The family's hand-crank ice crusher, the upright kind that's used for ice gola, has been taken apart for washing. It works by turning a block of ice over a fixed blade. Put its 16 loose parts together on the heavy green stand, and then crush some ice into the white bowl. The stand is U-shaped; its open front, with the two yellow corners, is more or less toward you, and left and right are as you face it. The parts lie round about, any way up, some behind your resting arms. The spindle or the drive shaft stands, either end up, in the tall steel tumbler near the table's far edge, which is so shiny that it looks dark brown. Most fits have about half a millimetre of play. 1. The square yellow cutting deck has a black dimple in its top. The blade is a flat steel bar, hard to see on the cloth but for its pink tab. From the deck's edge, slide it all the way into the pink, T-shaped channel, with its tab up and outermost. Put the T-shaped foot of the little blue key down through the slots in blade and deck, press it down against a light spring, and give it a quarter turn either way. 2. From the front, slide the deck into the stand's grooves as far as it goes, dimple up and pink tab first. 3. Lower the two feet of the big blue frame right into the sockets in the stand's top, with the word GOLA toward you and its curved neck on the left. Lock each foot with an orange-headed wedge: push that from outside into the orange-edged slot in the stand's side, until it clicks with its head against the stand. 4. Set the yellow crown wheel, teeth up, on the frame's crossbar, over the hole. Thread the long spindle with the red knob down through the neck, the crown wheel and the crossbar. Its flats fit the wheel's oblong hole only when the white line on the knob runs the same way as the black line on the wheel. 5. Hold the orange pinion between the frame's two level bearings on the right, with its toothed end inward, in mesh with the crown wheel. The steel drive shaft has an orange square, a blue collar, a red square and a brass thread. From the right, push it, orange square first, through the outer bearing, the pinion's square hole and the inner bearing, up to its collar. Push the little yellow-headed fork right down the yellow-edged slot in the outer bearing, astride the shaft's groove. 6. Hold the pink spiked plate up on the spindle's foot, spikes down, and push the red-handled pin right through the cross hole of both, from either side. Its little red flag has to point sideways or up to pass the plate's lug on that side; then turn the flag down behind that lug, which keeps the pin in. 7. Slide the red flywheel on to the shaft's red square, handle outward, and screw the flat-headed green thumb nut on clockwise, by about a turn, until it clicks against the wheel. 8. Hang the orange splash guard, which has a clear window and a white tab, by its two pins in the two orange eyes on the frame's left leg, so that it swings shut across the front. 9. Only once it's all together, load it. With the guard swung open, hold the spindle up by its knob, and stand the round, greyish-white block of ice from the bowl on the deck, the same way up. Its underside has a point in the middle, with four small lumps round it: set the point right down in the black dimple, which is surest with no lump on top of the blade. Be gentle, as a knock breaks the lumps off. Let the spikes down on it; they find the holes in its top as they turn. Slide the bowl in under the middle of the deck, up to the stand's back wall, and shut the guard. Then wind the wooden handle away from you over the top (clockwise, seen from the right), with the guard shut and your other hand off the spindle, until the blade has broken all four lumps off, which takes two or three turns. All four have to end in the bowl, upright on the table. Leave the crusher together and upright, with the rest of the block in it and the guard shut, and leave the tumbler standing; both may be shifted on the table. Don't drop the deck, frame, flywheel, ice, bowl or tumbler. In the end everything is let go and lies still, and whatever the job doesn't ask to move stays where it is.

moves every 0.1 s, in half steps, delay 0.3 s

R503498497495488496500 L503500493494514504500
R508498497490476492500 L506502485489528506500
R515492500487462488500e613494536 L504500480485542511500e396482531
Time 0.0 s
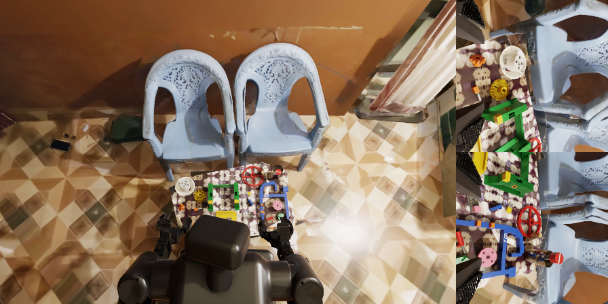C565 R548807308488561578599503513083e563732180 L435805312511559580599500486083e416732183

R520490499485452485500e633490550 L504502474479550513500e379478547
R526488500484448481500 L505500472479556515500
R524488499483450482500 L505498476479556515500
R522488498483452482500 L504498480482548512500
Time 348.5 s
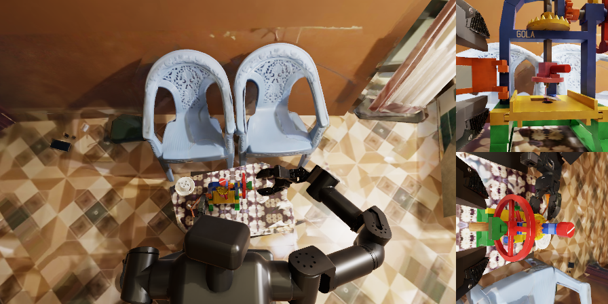C565 R530790343423564502498494600056e614715270 L465821338517501599499600499066e407761241

L489470480492488488500
L490444492488478476500
L489424495485472468500
L486432503486472466500
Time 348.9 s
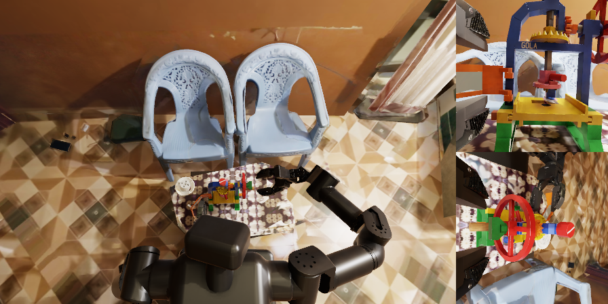C565 R530790343423564502498494600056e614715270 L464818331513503599504600496066e405760236

L481450509487476469500
L473466519486476471500
L467470528484474470500
L454480539484470465500
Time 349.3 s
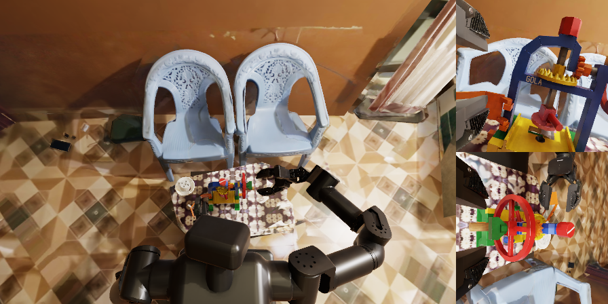C565 R530790343423564502498494600056e614715270 L462805331497511599526596490066e405759230

L443484548485468463500
L431492556483466463509
L430498560484466461509
L434508555486466462507
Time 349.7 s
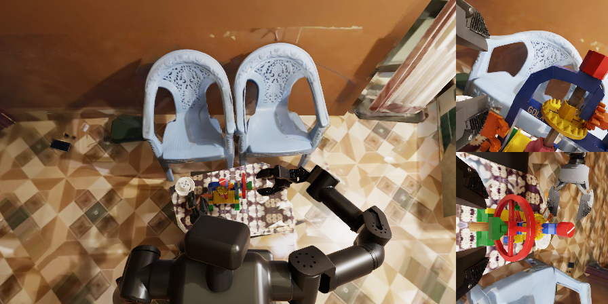C565 R530790343423564502498494600056e614715270 L455800338483525595549586487066e408760228

L441516549485466463500
L454528539485468463500
L463536532486470466500
L472550521485472468500
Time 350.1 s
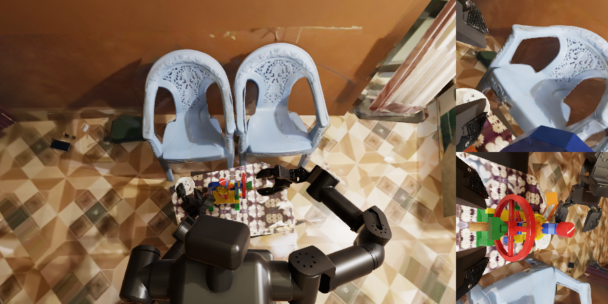C565 R530790343423564502498494600056e614715270 L441802350470545584575565492074e419763230

L478556517485472468500e545508532
L486576507483468463500e545506533
L490588504484466461500
L496588500483468463500
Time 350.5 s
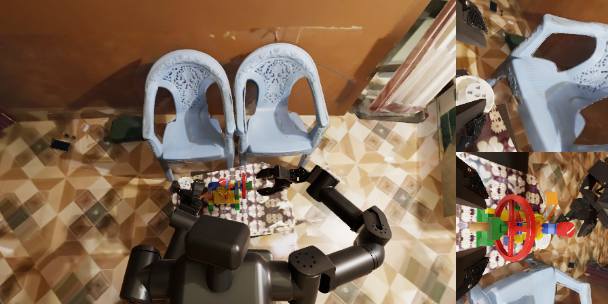C565 R530790343423564502498494600056e614715270 L436810354467559574588548501074e430766234

L494584498483470467500
L494558504490478477500
L497542501493486484500
L500520500497494492500
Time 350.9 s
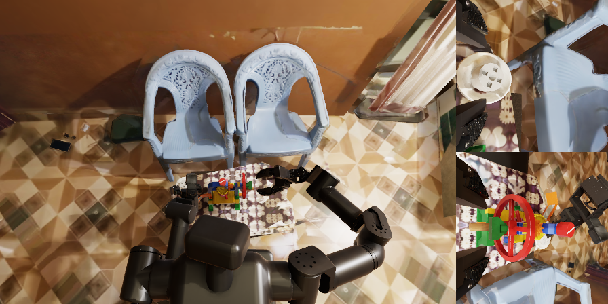C565 R530790343423564502498494600056e614715270 L436827354470575558595524518074e437767240

L498506499
hold
hold
hold
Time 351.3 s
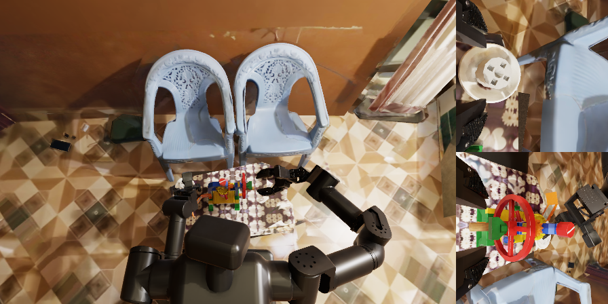C565 R530790343423564502498494600056e614715270 L435834355472580553595516525074e436767244

L497514507
L491526516499500497500
L485538520
L477540525e454496533
L480530518e447496528
L484520513
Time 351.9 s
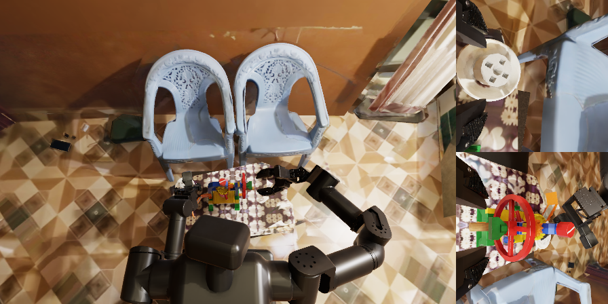C565 R530790343423564502498494600056e614715270 L435838357474581552596514525074e435767246

L492510508
L494508504
L492504503500502500460e473496508
L493502501500502500460e473496508
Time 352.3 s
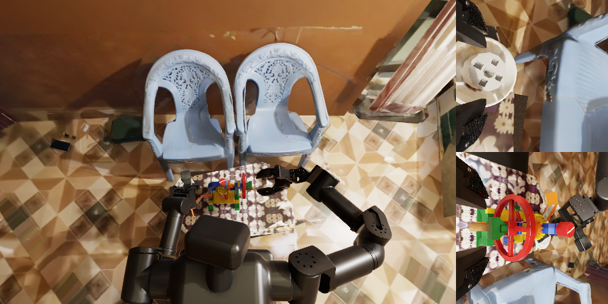C565 R530790343423564502498494600056e614715270 L433843360474581552596514525074e429766251

L489500500499502502460
L494502498499500502460
L494502500499500502460
L494502498499500502460
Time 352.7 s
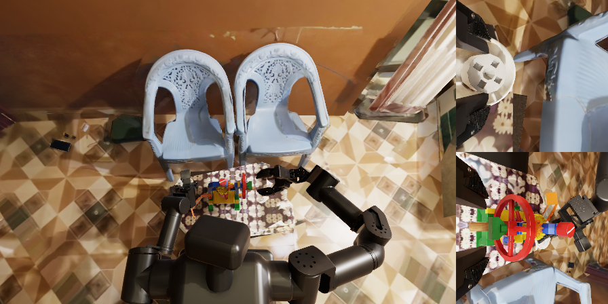C565 R530790343423564502498494600056e614715270 L433844361475581552596514525059e426766252

L496502498
L496502498
L496502498
L496502498
L496502498
L496502498
L496502498
L496502498
L496500498
R485478500503494488500 L496484498
R470454500505488476500 L496466498
R446422499508482464500 L493450501
R435410499510478454500 L486446503e461494499
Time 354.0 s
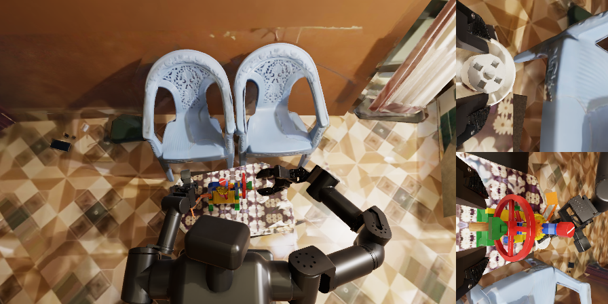C565 R529790342426567502497494600056e613713272 L432843360474582552596515524059e425766252

R428416501510478459500 L464440503505502498490e440490495
R435438501510482465500 L446432504507504499490
R440464499508484464500 L426418500507502499490
R436472498507484466500 L414410499507502499490
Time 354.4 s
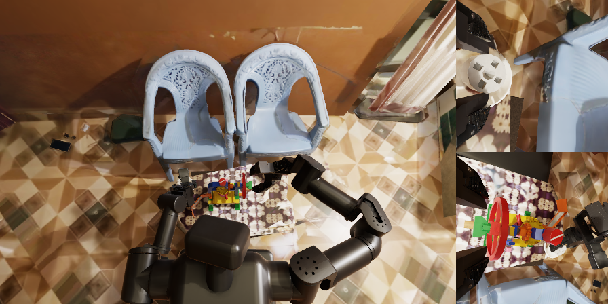C565 R520777342445583497484493598056e610709281 L430835360475582552596514524059e422765251

R430484497506482466500e400480591 L424418497509502499490e439482479
R428494501506484464500e384474588 L450434490507502499490e453484477
R422502500506484464500 L481454479505504498490
R426506502507484462500 L494458478505502498490
